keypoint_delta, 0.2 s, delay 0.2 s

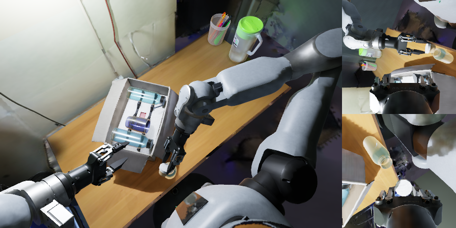R -18 677 74, -35 71 -62, 37 -50 -78, 44. L -134 530 102, 54 64 55, -19 73 -66, 57. Camera 963, 0 92 39, 100 0 0

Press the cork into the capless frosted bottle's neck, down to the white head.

R486496489543496478520546548 L500500500500503497501496503
